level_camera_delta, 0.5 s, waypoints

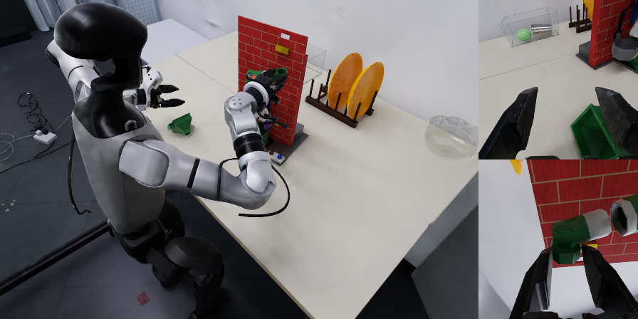R 101 403 685, 60 -7 80, -80 -10 59, 27. L -193 563 833, 85 26 46, 43 15 -89, 59. Camera 683, 0 72 70, 100 0 0

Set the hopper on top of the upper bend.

R496499504494504502473 L500500500500500500501
